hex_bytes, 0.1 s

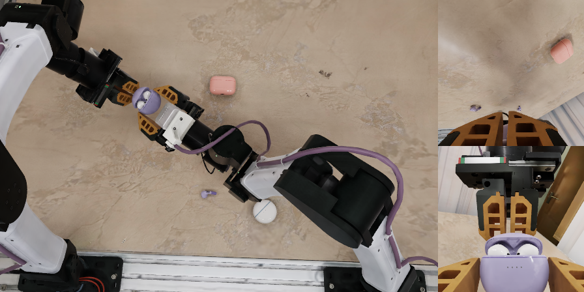R -126 664 305, -81 -11 57, 57 -36 74, 49. L -165 671 329, 58 82 -4, 56 -35 75, 0. Camera 802, 1 95 31, 100 -1 0

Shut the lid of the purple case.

8008008008008008008C67E98038048037F8806FFF
